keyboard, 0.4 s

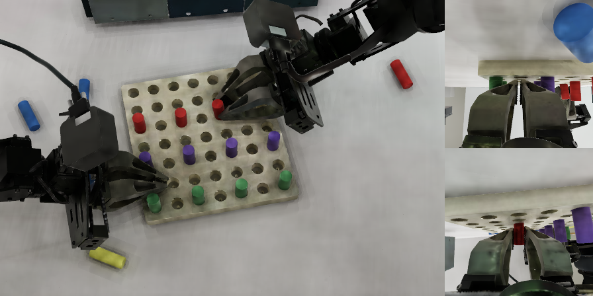R 5 671 364, -80 57 -19, 18 -8 -98, 12. L -77 675 266, 82 56 16, -19 0 98, 2. Camera 702, 0 91 42, 100 0 0

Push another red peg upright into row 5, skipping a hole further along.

R> a1 z20
